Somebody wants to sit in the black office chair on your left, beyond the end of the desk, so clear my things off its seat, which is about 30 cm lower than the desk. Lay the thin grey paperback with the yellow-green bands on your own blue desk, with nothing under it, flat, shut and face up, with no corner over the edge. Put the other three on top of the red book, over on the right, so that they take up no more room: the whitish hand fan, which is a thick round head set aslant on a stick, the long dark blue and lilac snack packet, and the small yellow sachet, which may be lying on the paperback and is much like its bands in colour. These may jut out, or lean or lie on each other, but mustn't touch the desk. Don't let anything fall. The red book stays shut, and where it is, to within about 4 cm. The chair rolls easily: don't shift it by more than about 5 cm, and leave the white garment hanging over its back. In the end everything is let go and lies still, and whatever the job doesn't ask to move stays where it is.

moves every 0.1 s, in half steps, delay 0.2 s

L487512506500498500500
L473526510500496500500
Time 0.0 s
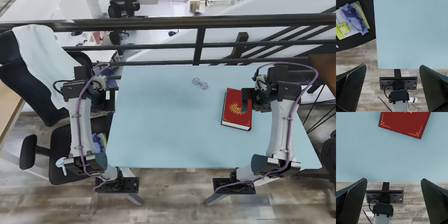C557 R593669360501588547600499499087 L423670362503589546600498498087

L456544516500492500500
L443552522502490502500
L441548529506492501500
L442546532510494501500
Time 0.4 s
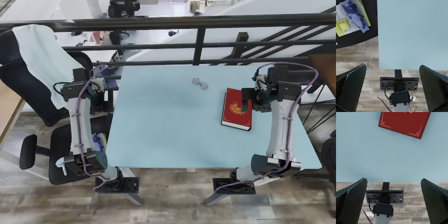C557 R593669360501588547600499499087 L417677363500591542600498504087

L440546535512494500500
L441552537510494501500
L456536532510498501500
L456540534508498501500
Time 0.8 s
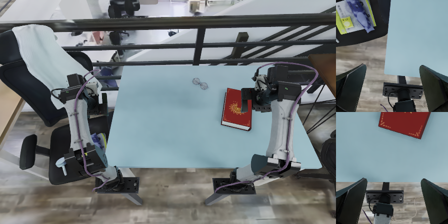C557 R593669360501588547600499499087 L408685366497590543599499511087

L450546535508498499500
L440558535506494499500
L454546531506496499500
L456548532506498499500
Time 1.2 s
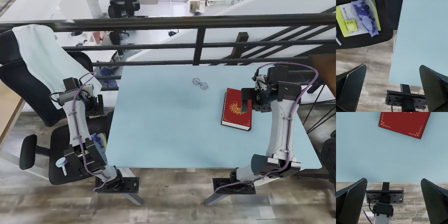C557 R593669360501588547600499499087 L399693369493590544599499516087

L452548533508496501500
L442562532506494499500
L455552525506496499500
L457552526506498499500
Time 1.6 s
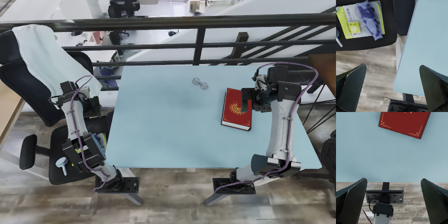C557 R593669360501588547600499499087 L392700372491589544598500520087

L456554529508496501500
L448566530508494499500
L459558524506496499500
L461558522506496499500
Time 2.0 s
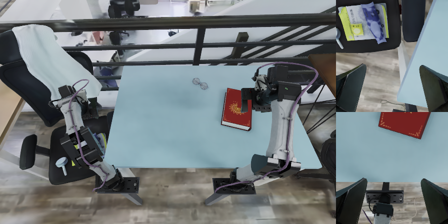C557 R593669360501588547600499499087 L384711375488589544597500526087

L461560524506498501500
L455572525506496499500
L464562519
L466564517506496499500
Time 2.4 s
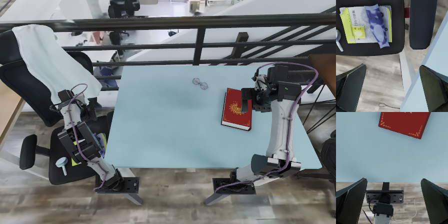C557 R593669360501588547600499499087 L378720377486589544596500530087

L466564519508496501500
L462578517506496501500
L468566515504496499500
L470568514504496499500
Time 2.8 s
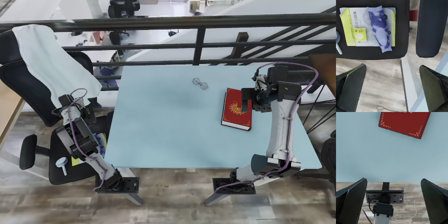C557 R593669360501588547600499499087 L373731379485589544595500532087

L470570514506496501500
L467584513506494501500
L475572506504494499500
L477570505504494499500
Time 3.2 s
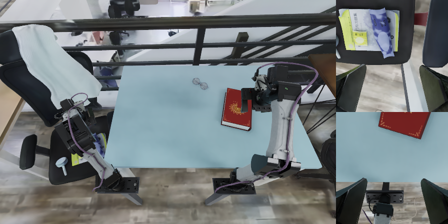C557 R593669360501588547600499499087 L370740380484588544594500534087

L475570508506494501500
L473584508506494501500
L480574503504494499500
L480574503504494499500
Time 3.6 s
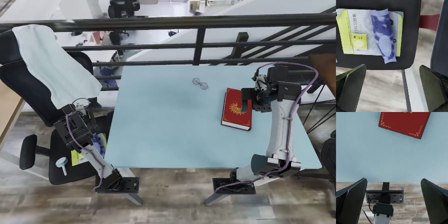C557 R593669360501588547600499499087 L366753381482588544593500536087

L477572505504492499500
L473586506504492499500
L480572501504492499500
L478568503504492499500
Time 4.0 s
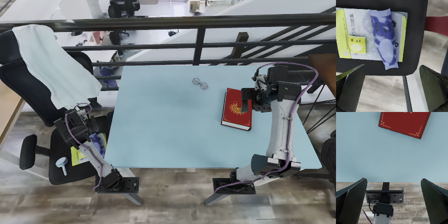C557 R593669360501588547600499499087 L364763381482588544593500538087

L473556510507492503500
L473562508506492501500
L475558506504492501500
L473536510507492503500
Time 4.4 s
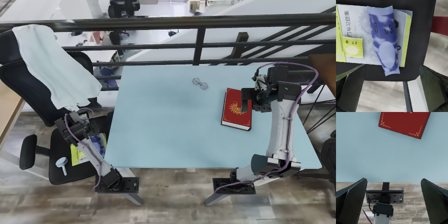C557 R593669360501588547600499499087 L363777380482589542592500540087

L472524516508494503500
L472520518507494503500
L474522514507494503500
L481524507504494501500
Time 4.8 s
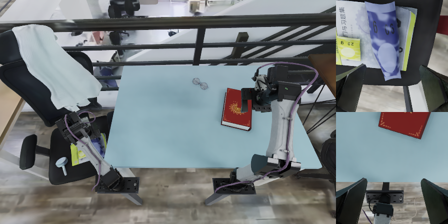C557 R593669360501588547600499499087 L361782380481588543591500541087

L484522504504494499500
L482522505502494500500
L483522506502494500500
L483520506504494501500
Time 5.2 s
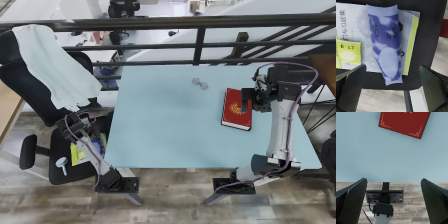C557 R593669360501588547600499499087 L361785380481588543591500541087

L484514504504494501500
L486510504502494502500
L486508502
L488508500
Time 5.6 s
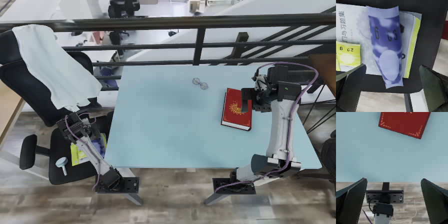C557 R593669360501588547600499499087 L360787381480588544591500542087

L488508500
L488508500
L490506499
L492502501
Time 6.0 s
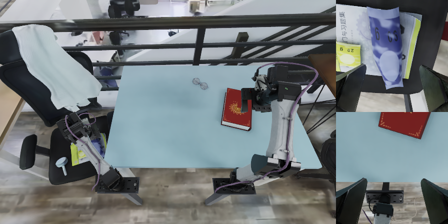C557 R593669360501588547600499499087 L360787381480588544591500542087

L496500503
hold
hold
hold
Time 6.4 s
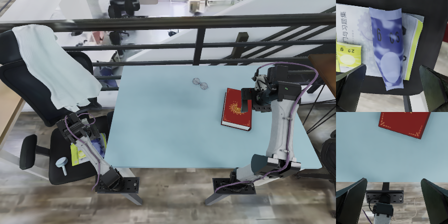C557 R593669360501588547600499499087 L359788381479587544590499544087

hold
L500506498
L500512498500498498500
L499516496
L497518496500496500500
L497516496
L496516499502496500500
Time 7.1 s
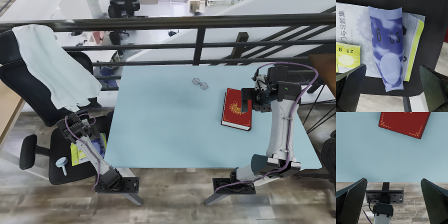C557 R593669360501588547600499499087 L359790381479588543590499545087

L495516497
L493516497502494500500
L496512499
L496512501
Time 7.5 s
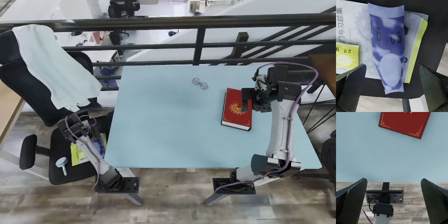C557 R593669360501588547600499499087 L359793380479588543589499546087

L496512501
L496516499500496502500
L495518497
L497518496
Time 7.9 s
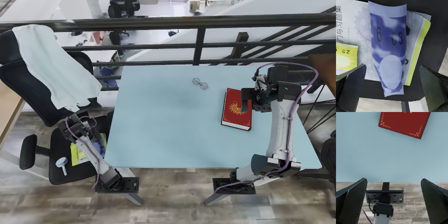C557 R593669360501588547600499499087 L359795380478588543588499547087

L496516499
L496514499502496500500
L496514501
L496516499
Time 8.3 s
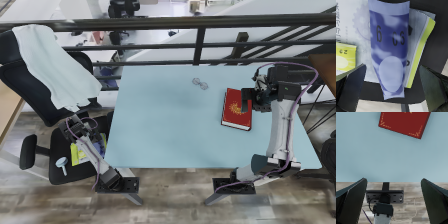C557 R593669360501588547600499499087 L359799380477588543587499549087

L496518499500496502500
L495518497
L497514496
L498512498
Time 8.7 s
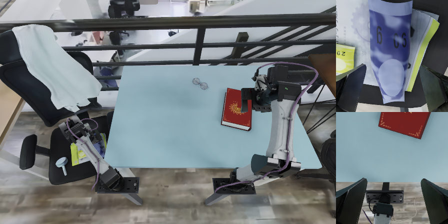C557 R593669360501588547600499499087 L358802379477588542586499550087

L496512501
L496514501
L498518500
L500518498
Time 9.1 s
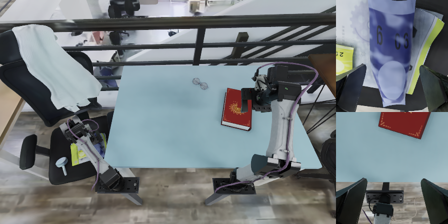C557 R593669360501588547600499499087 L358804379476587542586499551087

L500518498
L500516498
L498516500
L498516498
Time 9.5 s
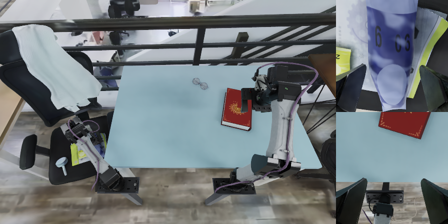C557 R593669360501588547600499499087 L358807379476587542586499551087

L500518498
L500518498
L500514498
L498512498
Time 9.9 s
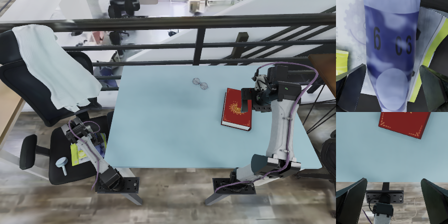C557 R593669360501588547600499499087 L358810379476587542586499551087

L498514500
L498516500
L500518498
L501520496
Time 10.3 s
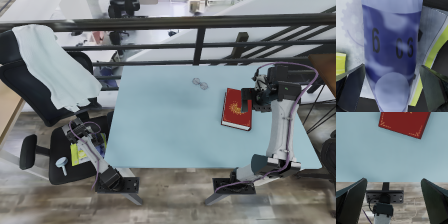C557 R593669360501588547600499499087 L358812379476587542586499551087

L500514498
L500514498
L500500500
L500500500
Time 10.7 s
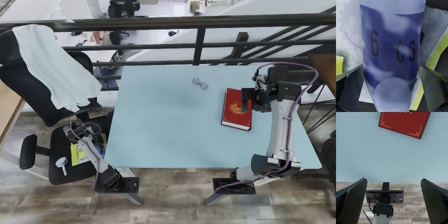C557 R593669360501588547600499499087 L357814380475587543586499551087

hold
hold
L505502495
L507504493
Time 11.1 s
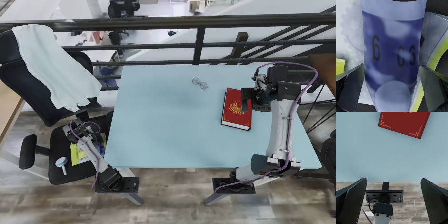C557 R593669360501588547600499499087 L356813381475586544586499551087

L507504493
L507504493498500498460
L507504493498500498460
L507504493498500498460
L507504493498500498460
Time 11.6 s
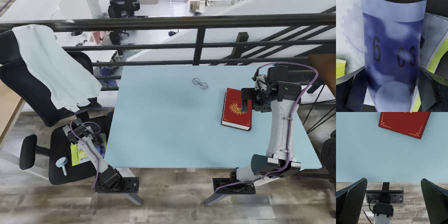C557 R593669360501588547600499499087 L356813381475586543586500551070

L507504493498500498460
L507504493500500498460
L505502493
L505502495
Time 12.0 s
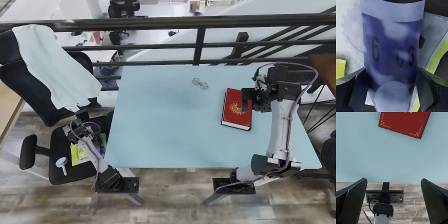C557 R593669360501588547600499499087 L357814381475586543586500551069

L505502495
L505502495
L503502495
L503502495
L503502495
L503502495
L503502495
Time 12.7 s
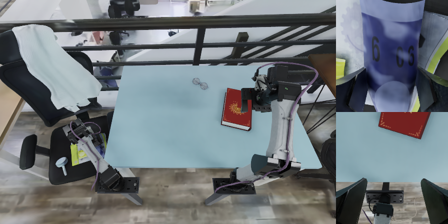C557 R593669360501588547600499499087 L357814381474586544586500551068

L503502495
L503502495
L501502496
L501502496
L501502496
hold
L502480498
L500458498
L502418498
L492378511
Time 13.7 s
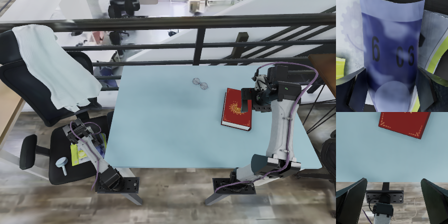C557 R593669360501588547600499499087 L358814379475587543586499551068

L480342529507502507490
L457358553514500514490
L459354552517500518490
L475358538514500514490
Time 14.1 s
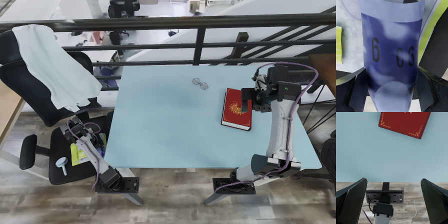C557 R593669360501588547600499499087 L363804373481591536586498552068

L493348521512500510490
L491334525512502512490
L481364537514502514490
L484366533514502514490
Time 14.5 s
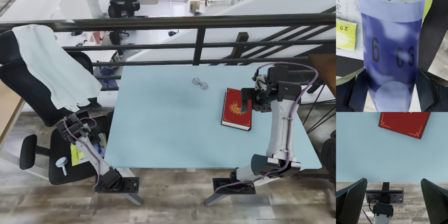C557 R593669360501588547600499499087 L364785372480591537585497552068

L495364521512500510490
L506344511509500509490
L503318518512500512490
L494354527512502512490
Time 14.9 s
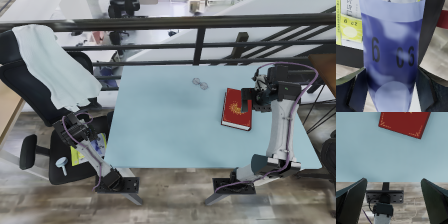C557 R593669360501588547600499499087 L365770370480591537585497553068

L505360520510502511490
L526362510507502507490
L538336509509502509490
L521354523514502512490
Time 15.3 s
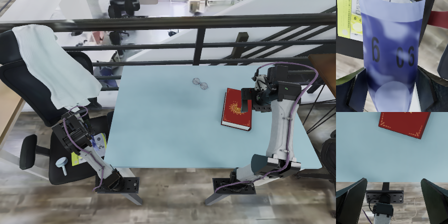C557 R593669360501588547600499499087 L368754369479591537584498554068

L537360521514500514490
L554370513510500511490
L570376512510500511490
L573382514514498512490
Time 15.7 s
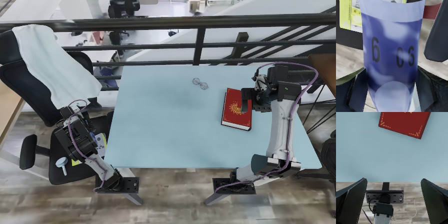C557 R593669360501588547600499499087 L376738367479591537585498553068

L570402510514496510490
L549432507511496508490
L555446504509496509490
L562450507511496508490
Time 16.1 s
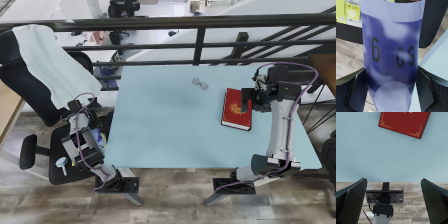C557 R593669360501588547600499499087 L387727368478590538585499552068

L576446511514496510490
L551444519518496510490
L549450517518494510490
L555460516516494510490
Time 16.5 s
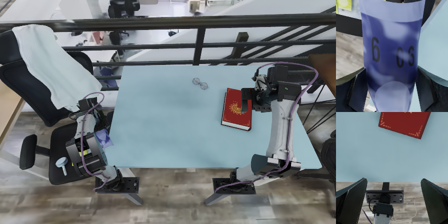C557 R593669360501588547600499499087 L401725366478591536586500551068

L561464516516494510490
L571462518517496508490
L569462518520492509490
L559462520519492507490
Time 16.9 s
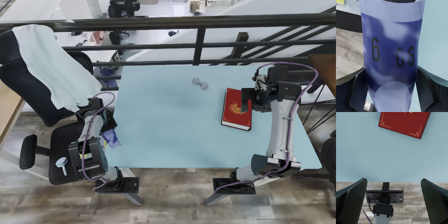C557 R593669360501588547600499499087 L411725365477591535586502552068

L563464519519492507490
L565466519519490505490
L557466518519492505490
L565468517521492505490
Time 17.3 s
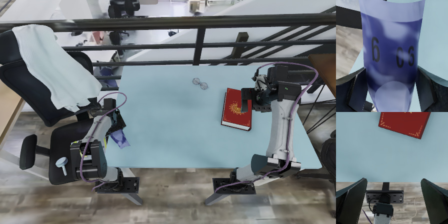C557 R593669360501588547600499499087 L423726364475591534585503552068

L567470517519490505490
L561470518519492503490
L567472519518492501490
L572474522516490502490
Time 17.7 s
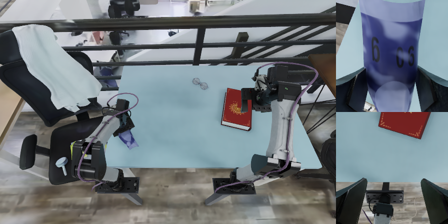C557 R593669360501588547600499499087 L433726363475590536585504552068

L568476525517492504490
L579472529518494501490
L581466533520492501490
L586464534520492499490
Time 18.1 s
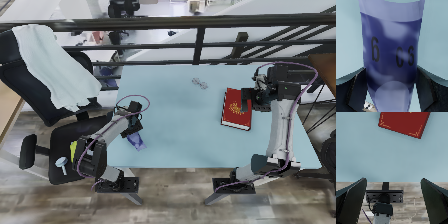C557 R593669360501588547600499499087 L445728361473590534585506553068

L587476532520492497490
L585488528518490497490
L576494526518492499490
L567502529518494497490
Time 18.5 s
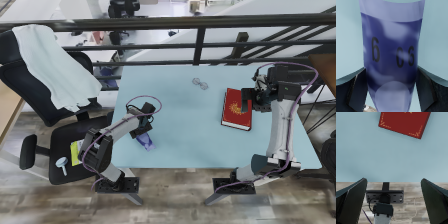C557 R593669360501588547600499499087 L458730361472589535584506554068

L553502531520494497490
L546502536520494495490
L544496540521498493490
L542496540523500493490
